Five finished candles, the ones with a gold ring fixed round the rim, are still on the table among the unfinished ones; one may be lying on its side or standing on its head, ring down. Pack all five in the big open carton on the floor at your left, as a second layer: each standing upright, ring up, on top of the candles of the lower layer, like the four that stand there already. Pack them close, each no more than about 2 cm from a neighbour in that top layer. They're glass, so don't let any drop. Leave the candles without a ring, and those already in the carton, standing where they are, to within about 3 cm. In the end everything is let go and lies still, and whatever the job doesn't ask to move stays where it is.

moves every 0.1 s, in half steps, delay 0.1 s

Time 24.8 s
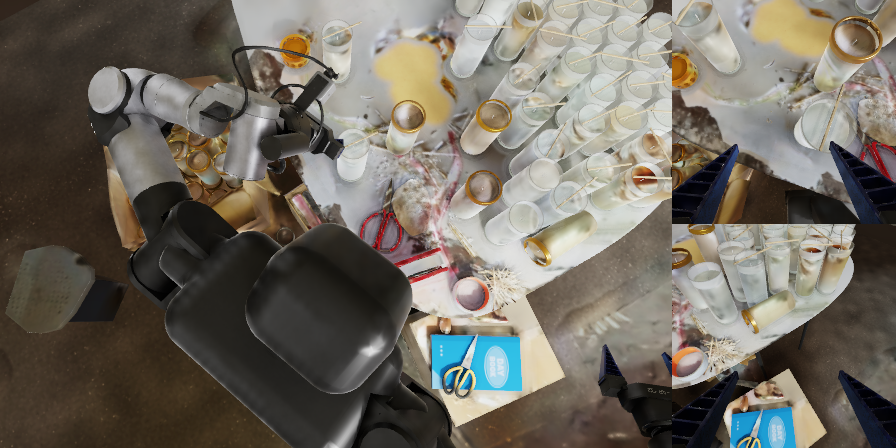C579 R638704232512558580599496488104e569652151 L497707343540579546575500434094e415669336

L627488442502536499500
L626494445502526499500
L627500447502520499500e628488504
L627506449502512499500e624478492
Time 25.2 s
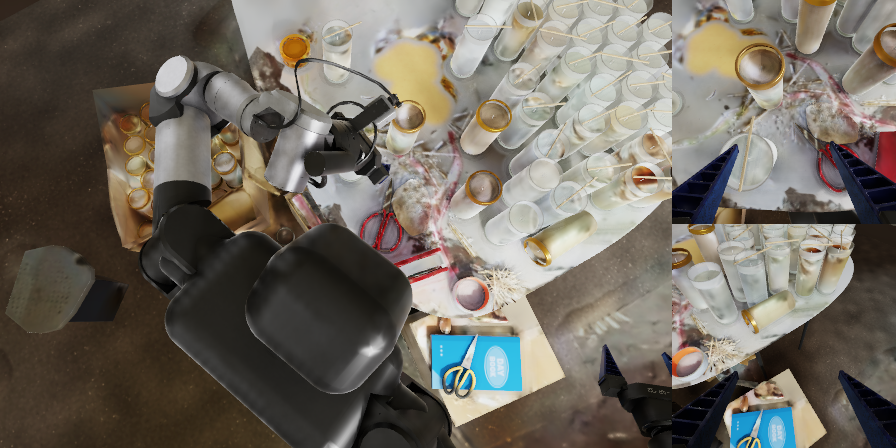C579 R638704232512558580599496488104e569652151 L524706330552578535557499418094e441671341

L627508452503506500500
L628512451501506502500
L626512455
L619512458500502500500e597478452
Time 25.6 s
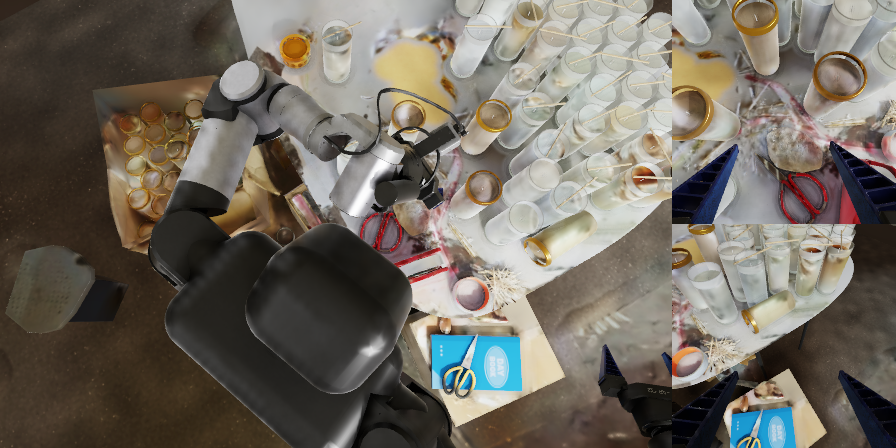C579 R638704232512558580599496488104e569652151 L551708319554578532552500414094e467669335

L613510460e586476448
L582506476
L555506483502502499500
L526502495
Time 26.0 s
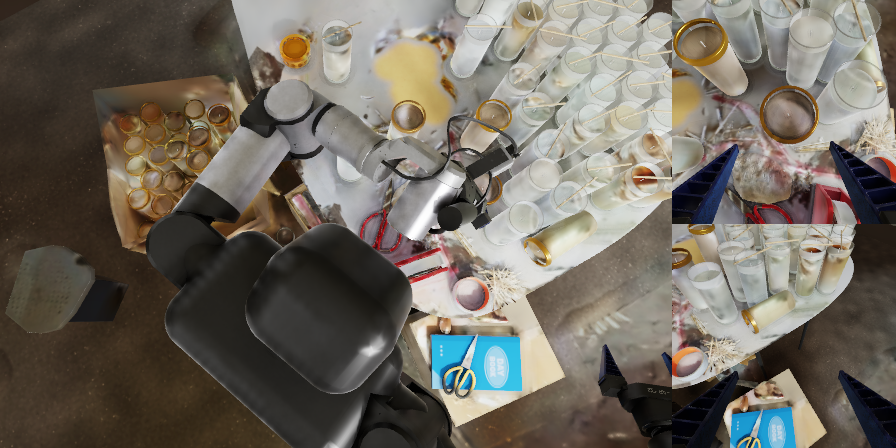C579 R638704232512558580599496488104e569652151 L571710311554578531550500414094e483666326

L507500500
hold
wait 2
L512516509
L524534515
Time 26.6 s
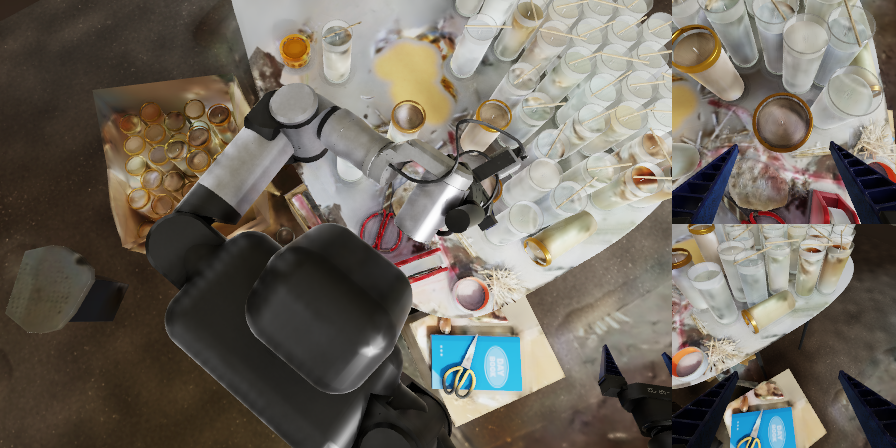C579 R638704232512558580599496488104e569652151 L574710311555577532550500413094e485667325

L524548519
L527550520
L524546519
L522540516
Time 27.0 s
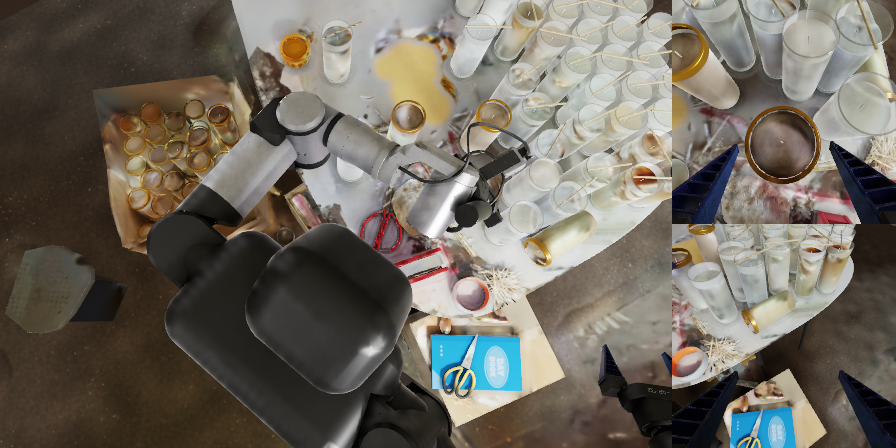C579 R638704232512558580599496488104e569652151 L580718315555577532550500413094e486670323

L510522510
L500510503
hold
hold
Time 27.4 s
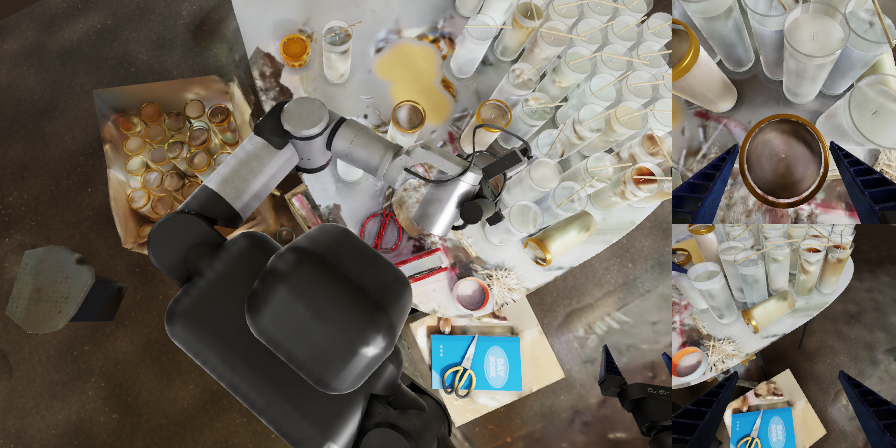C579 R638704232512558580599496488104e569652151 L582722316555577532550500413094e487672322

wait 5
L501500502500498500460
L501500502500498500460
L500500500500500500460
L500498500500500500460
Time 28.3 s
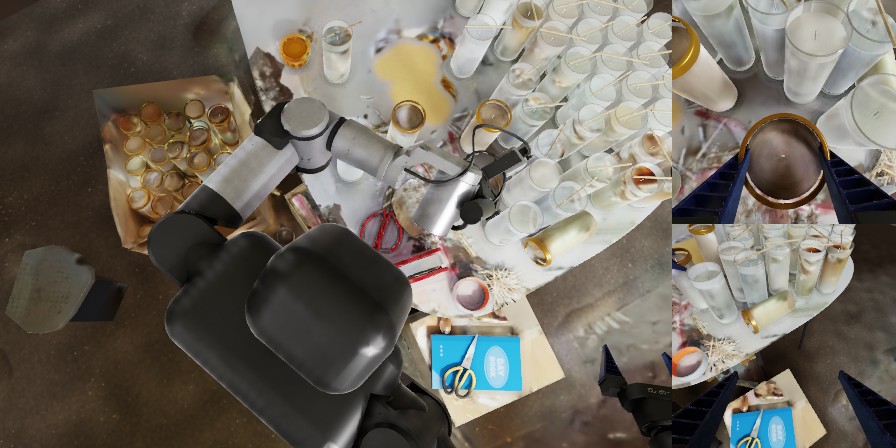C579 R638704232512558580599496488104e569652151 L582723316555577532550500414067e487672322

L500498500500500500460
L500500500500500500460
L500476500
L499450498
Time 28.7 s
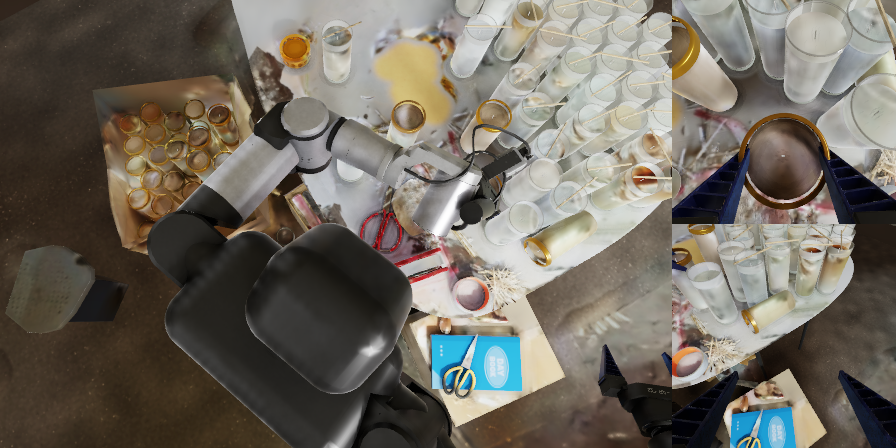C579 R638704232512558580599496488104e569652151 L581722316554578532550500414067e487671322

L482418506
L463402510
L439392516500502497490
L427384513500504497490
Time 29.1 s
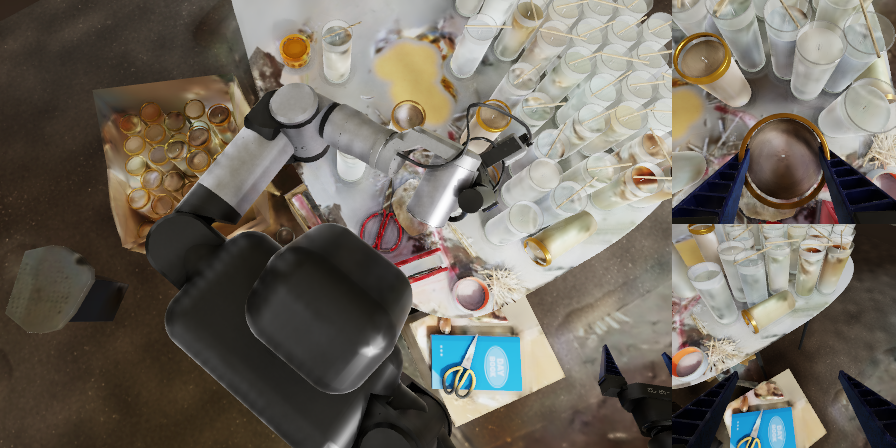C579 R638704232512558580599496488104e569652151 L574708317553579531551500414067e483665326

L417386520502506496490
L413392521501508494490
L404406535502508496490
L400416543502510496490e386450535
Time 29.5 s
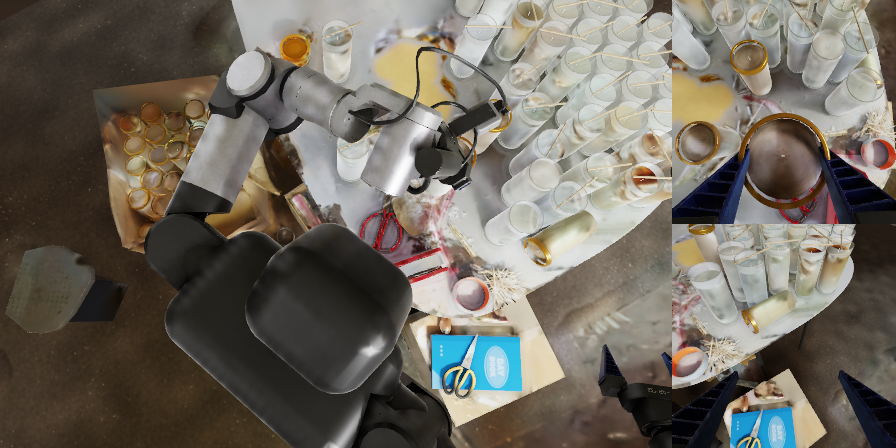C579 R638704232512558580599496488104e569652151 L555688322554579529547500412067e469655334

L397434555502512496490e366460531
L395440564504514495490
L399458566499516496490
L402468569499516496490
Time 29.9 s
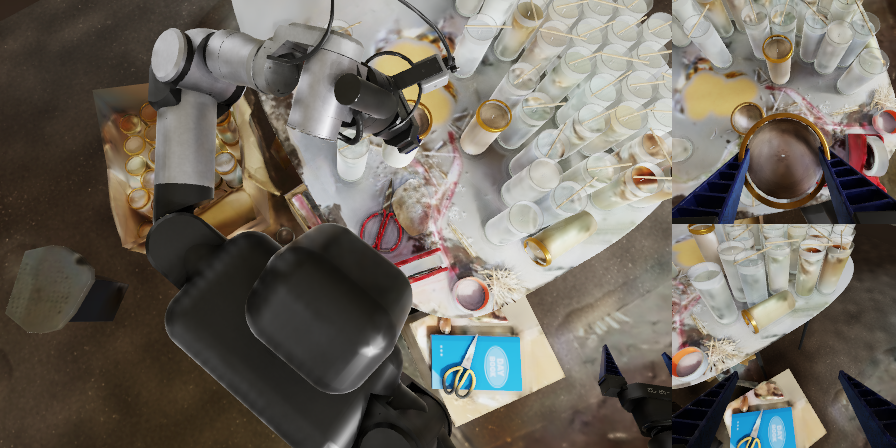C579 R638704232512558580599496488104e569652151 L532676333557579523537501407067e443649339

L399478571499512496490
L392484576499510496490
L387496570
L384506562500494497490
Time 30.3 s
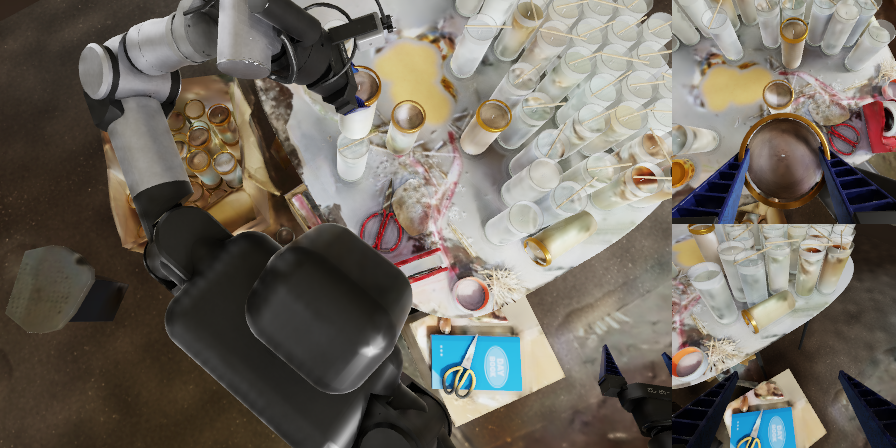C579 R638704232512558580599496488104e569652151 L509673347560579516526500403067e416650335

L408512541500490497490
L433512528502488499490
L415522527503486500490e474604505
L382534529502476499490e470654503
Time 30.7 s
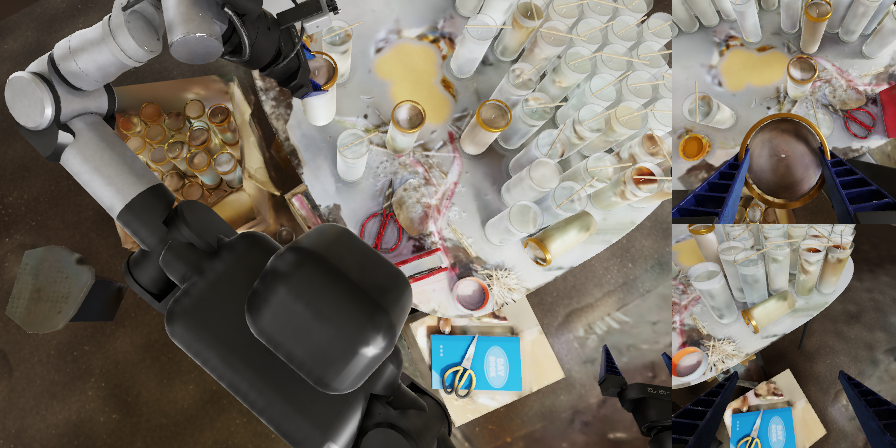C579 R638704232512558580599496488104e569652151 L491676355558579520532500405067e397648324

L370540527501468494490e460638473
L376544518502464496490
L378550511500460497490
L381554505503458498490e451576414
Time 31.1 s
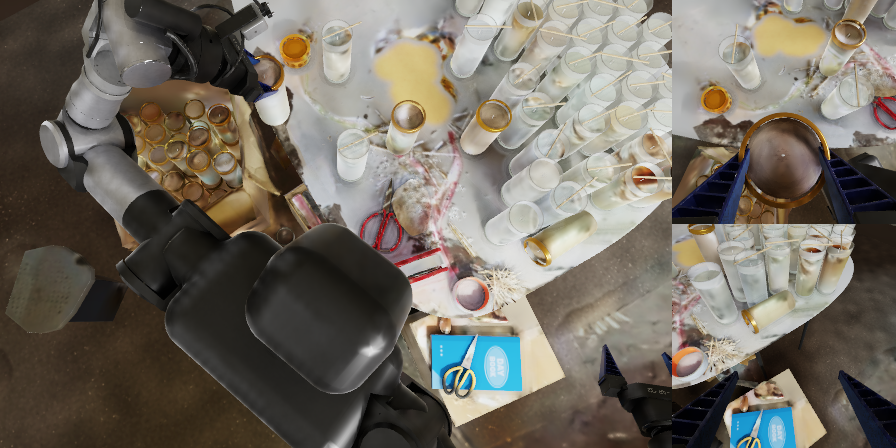C579 R638704232512558580599496488104e569652151 L464687360552579533553500415067e389676318

L381558502503456498490e445560397
L379564499502452499490
L382566496500452500490
L385566494503454500490e475540376
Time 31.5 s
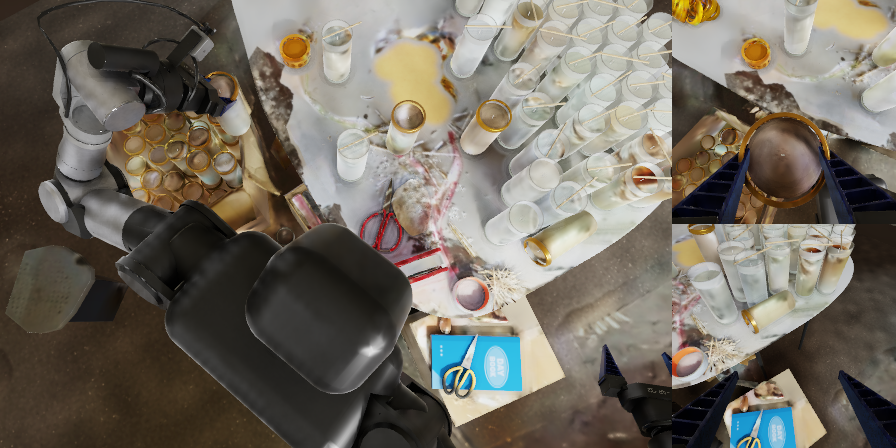C579 R638704232512558580599496488104e569652151 L438701360539578548578499438067e382691298

L386568495503456500490e476524365
L382574493501458502490
L390576493500462500490
L404574492500468500490e513516405
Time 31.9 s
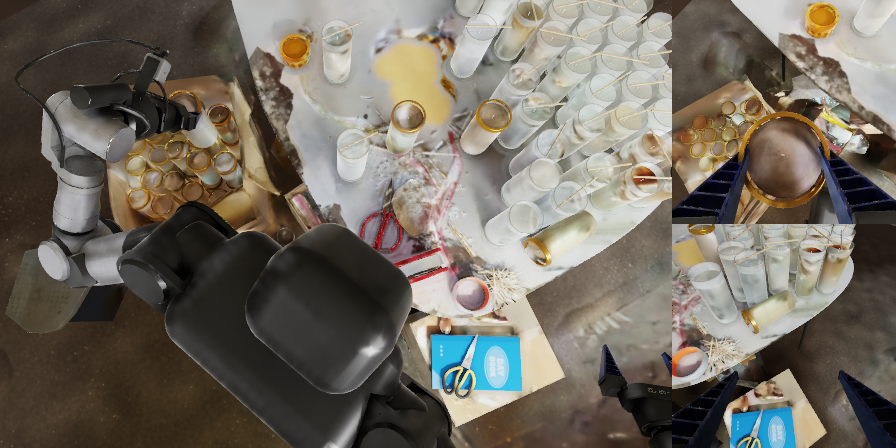C579 R638704232512558580599496488104e569652151 L414716359522578559594500465067e380700274

L414572495502472499490e513508418
L410582493500474500490
L410590493500476500490
L414600492500484500490
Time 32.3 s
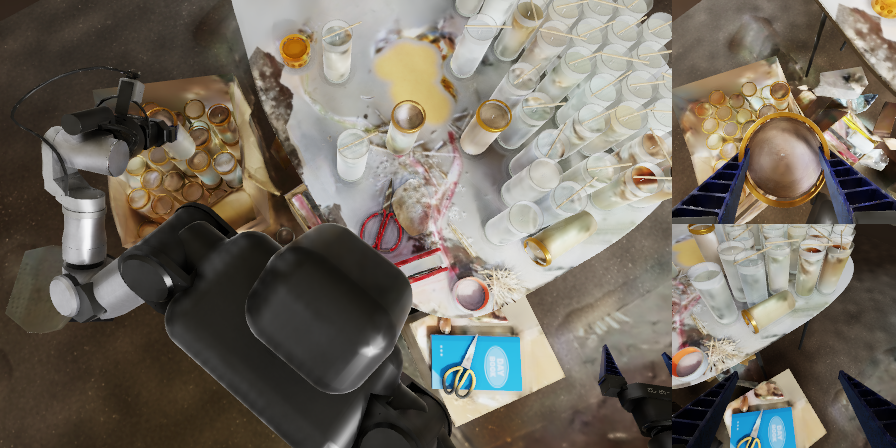C579 R638704232512558580599496488104e569652151 L394734357509578562599500485067e385705258

L421608492500490497490
L428616491500492497490
L438620494
L449622496e512512499
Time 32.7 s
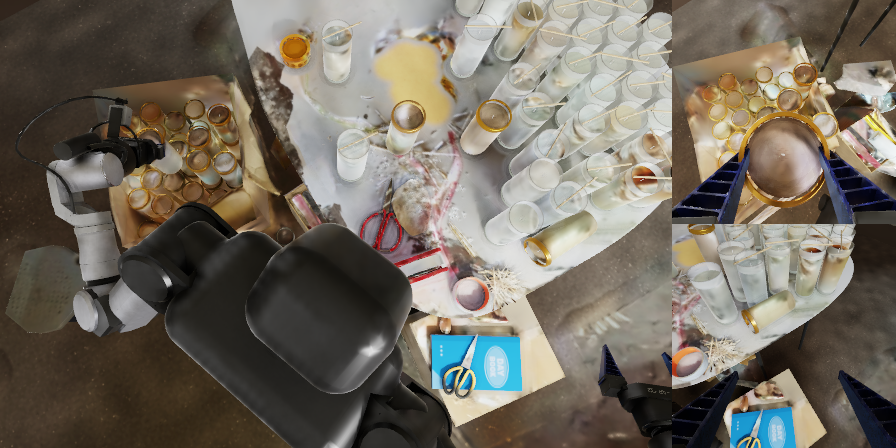C579 R638704232512558580599496488104e569652151 L378757355506578563600500491067e392711252

L455624496e506508508
L466614495
L478602497
L492598503
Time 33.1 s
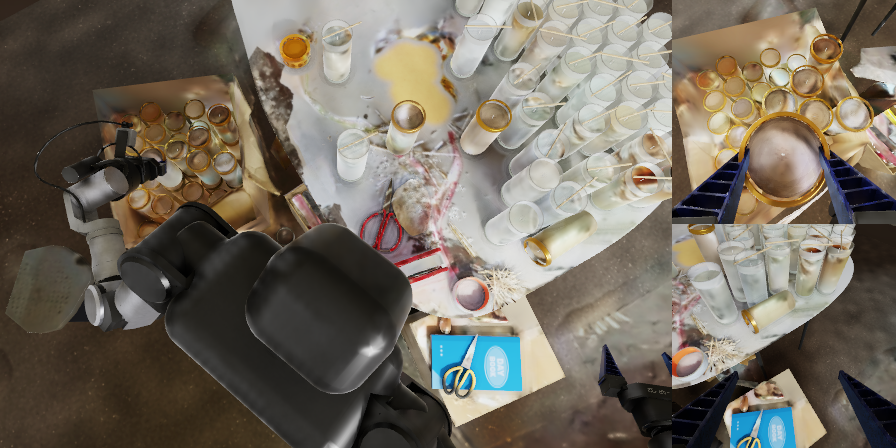C579 R638704232512558580599496488104e569652151 L370782354505578562600500491067e395714254

L494604502
L500604503e504514542
L498602504e500510550
L494578502
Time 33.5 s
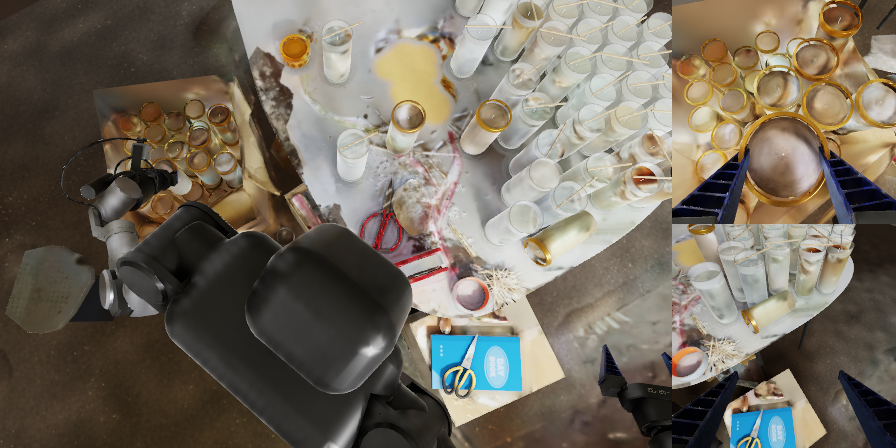C579 R638704232512558580599496488104e569652151 L370804354506578563600500491067e398719261

L498556501
L495524506
L493502508
L492492509
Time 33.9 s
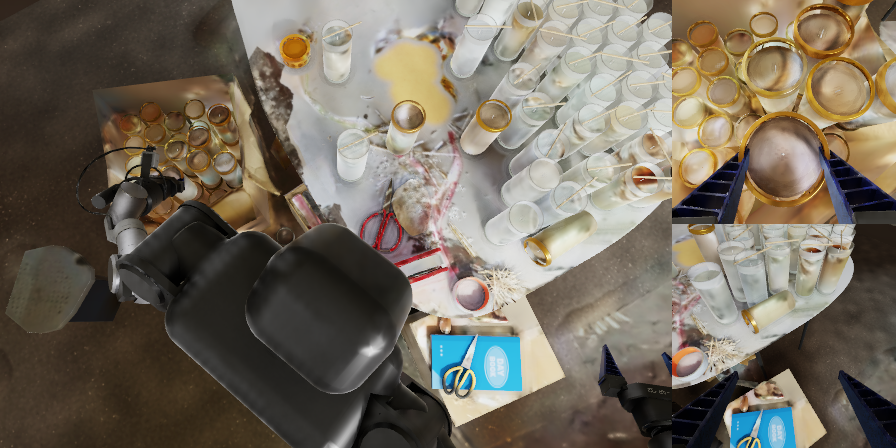C579 R638704232512558580599496488104e569652151 L370815353506578562600499491067e400721267

L494492509
L494492509
L493492508
L495494506
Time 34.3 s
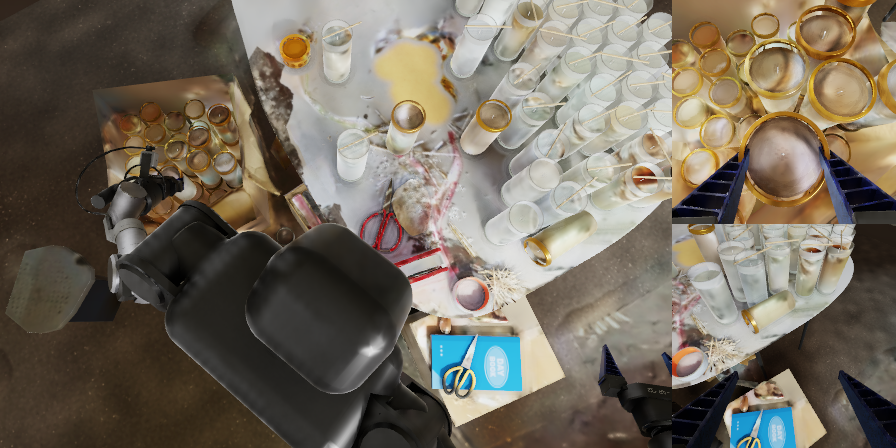C579 R638704232512558580599496488104e569652151 L370815353506578562600499492067e399721268

L498496504
hold
hold
hold
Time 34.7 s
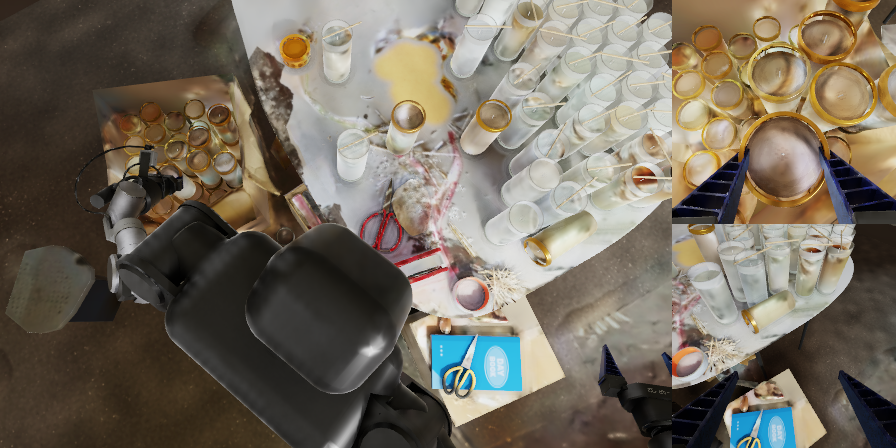C579 R638704232512558580599496488104e569652151 L370814354505578563600500492067e400721268

hold
L506512508
L514522515
L518528514
L514530509
L507526502
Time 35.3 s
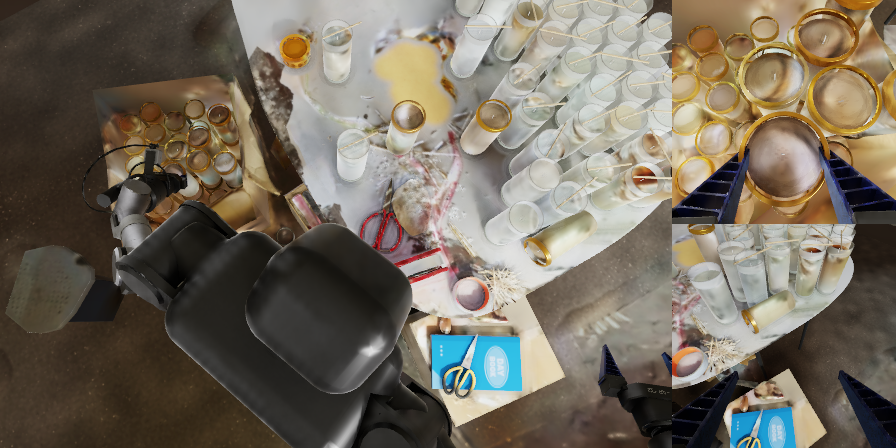C579 R638704232512558580599496488104e569652151 L372818357505577563600500492067e400721272

L505522496
L498516491
L498512491
L498506494
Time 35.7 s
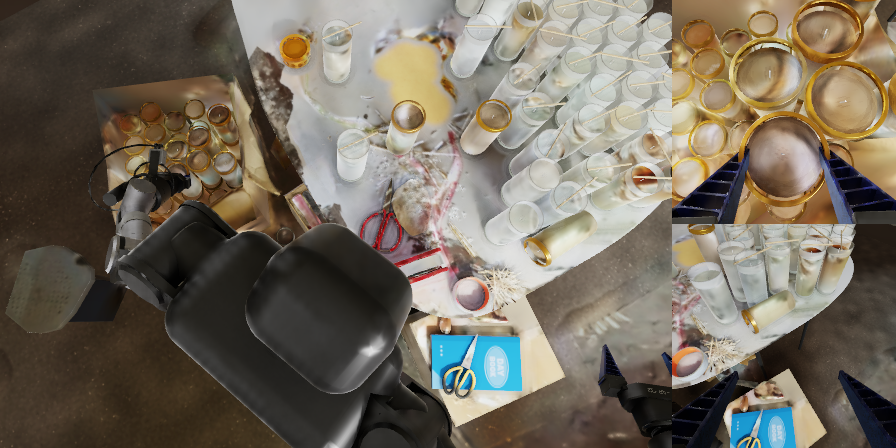C579 R638704232512558580599496488104e569652151 L373821358504578562600500493067e398720274

L498506494
L498506494502502499517
L499506496502502499517
L499504498502504499514
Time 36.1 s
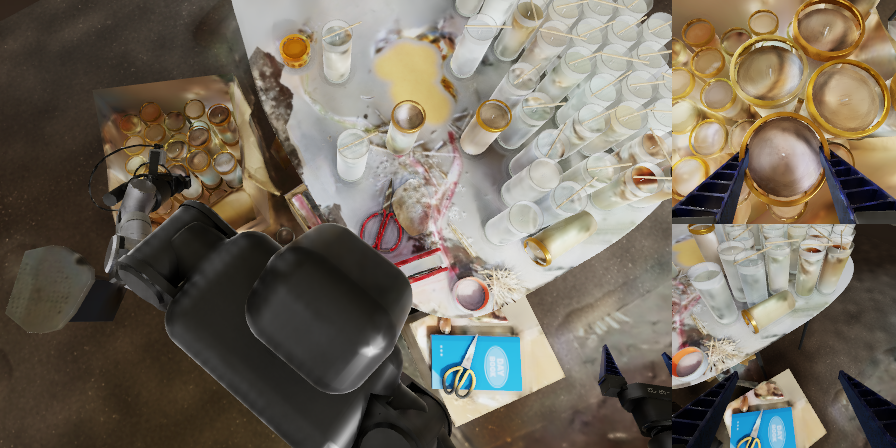C579 R638704232512558580599496488104e569652151 L372821358504578562600501493075e398720274

L502506496
L502506496
L502506496
L500504497
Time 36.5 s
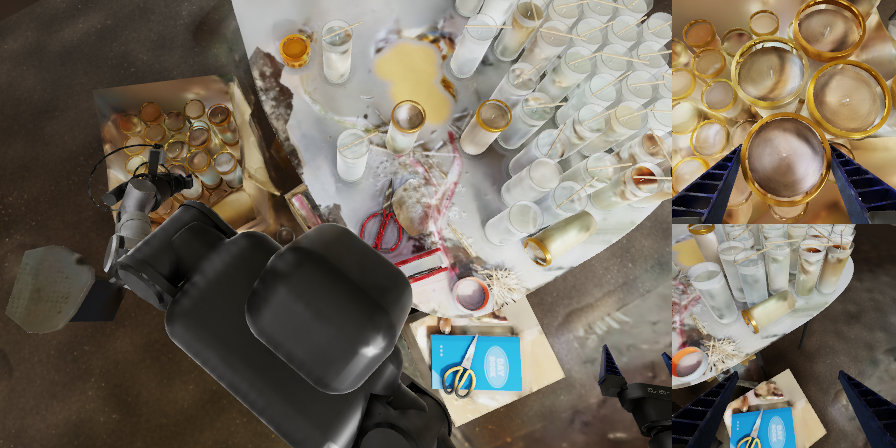C579 R638704232512558580599496488104e569652151 L372821358504578562600501493083e397719274

L500504497
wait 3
R494512522495488494500 L500482490500500500500
R488522544490476487500 L499464478
R483530563487462482500 L505446476501504502500
R480538570484454479500 L513436480500508500500
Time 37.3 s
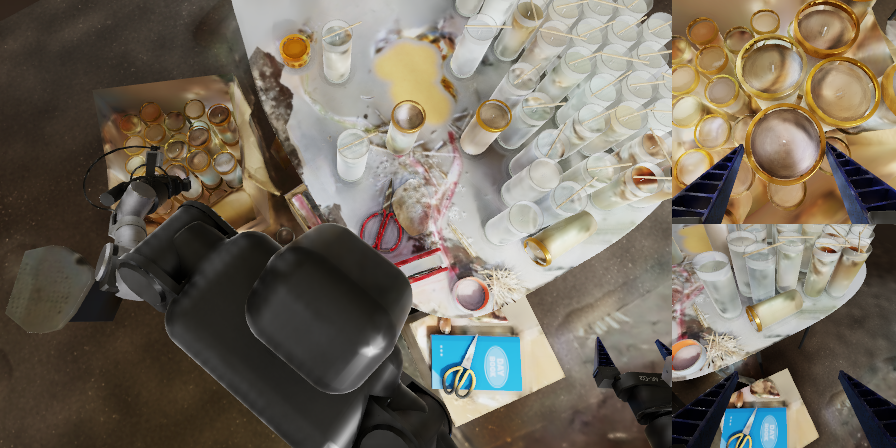C579 R636707238506561579599489501104e573650156 L372816354504579562600500494083e394716268

R482536566479446478500 L540414490498522501500
R487532555473440478500 L563398497497532502500
R490526547473440478492 L581390511497540502500
R492528539474442475492 L587390512496544501500e452432499
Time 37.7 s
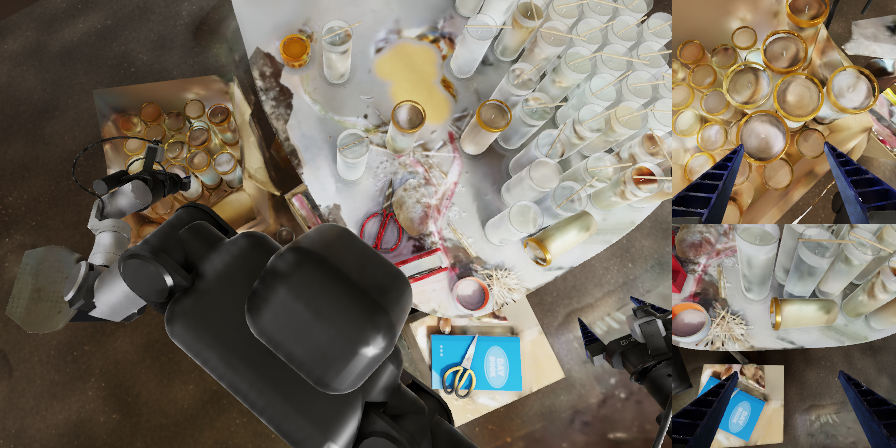C579 R632714252486574566586476545102e585642174 L382799351513580558597500477083e387707258

R492530533476444471490 L590390517497542502508e453434510
R490526537480442470494 L594396512495538504508
R492522539486440468492 L598398511495530504508
R490522537489440466494 L596398511498526504505
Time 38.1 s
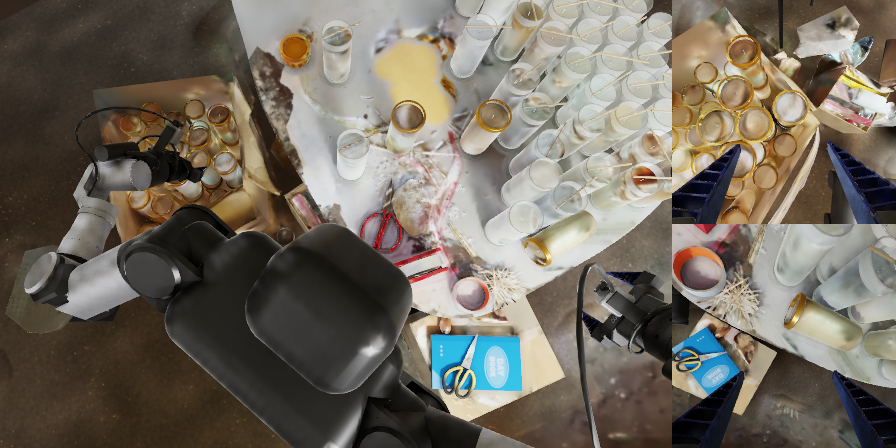C579 R630719260479587545551471581091e589637193 L401777353527583548588499452090e378694259

R490522537495442464500 L600400507498522504500
R487518542500440463500 L600402507498516504500
R486518545505440464500 L605404506500512503500
R485518546509440466500 L608404507500508503500
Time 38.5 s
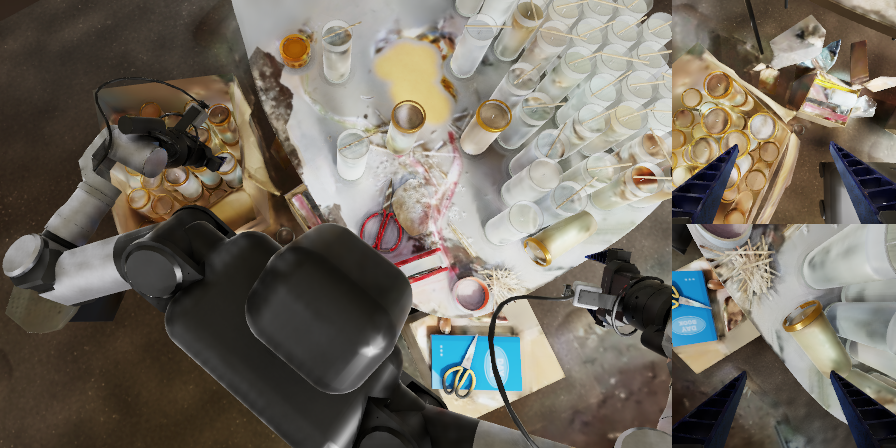C579 R629724268488593534502466594087e590635198 L421757354531585542581499442094e374687268

R487520540513446470500 L609406505500506503500
R486520535515450474500 L609406505
R491516524511464482500 L611408504
R492510516509476488500 L614410505
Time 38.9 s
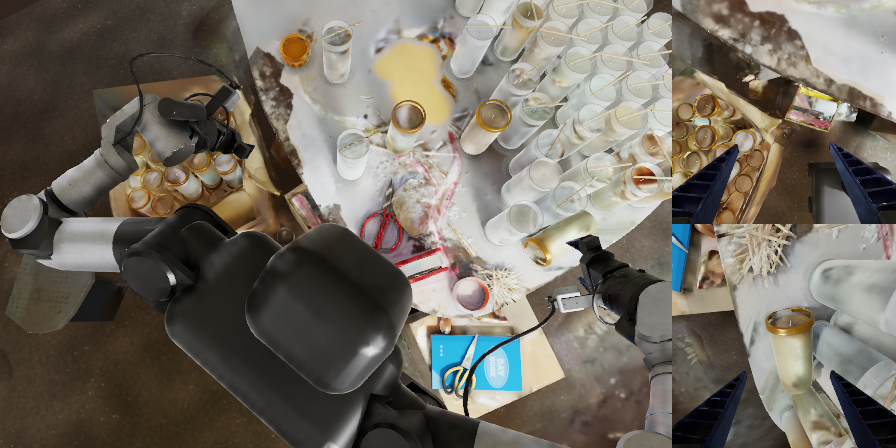C579 R627727276494592539458462582087e590637198 L443739354530587540581499441094e375681286

R497504510506488495500 L615414503
L615418503504504499500
L616422505508506497500
L617426509509506496500
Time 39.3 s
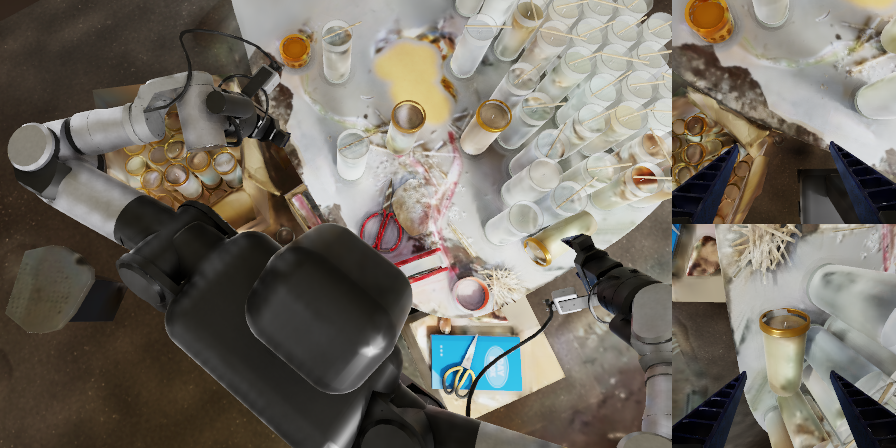C579 R626728278494591542450461577087e591638197 L467722354532586540580499440094e384664312

L616438508509504496500
L614446509510502497500
L615462506509502498500
L624476502508504497500
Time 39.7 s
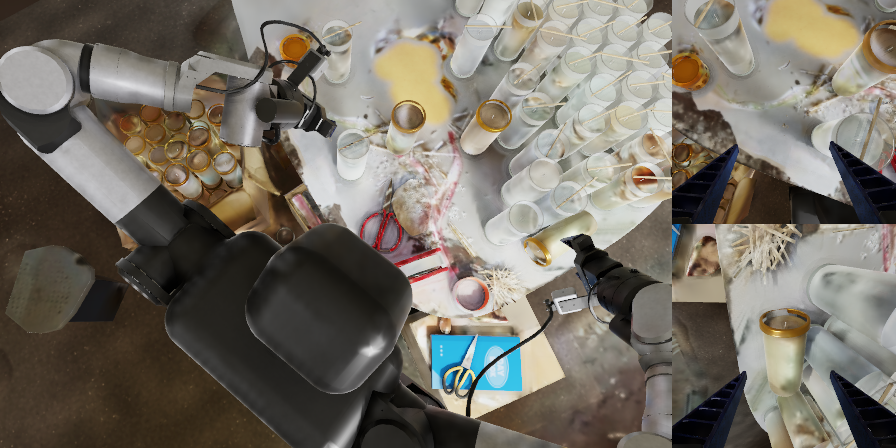C579 R626728278494591542450461577087e591638197 L492709356536582545579499438094e408626319

L632494496506504498500
L635506493
L627514489503502498500
L620516493
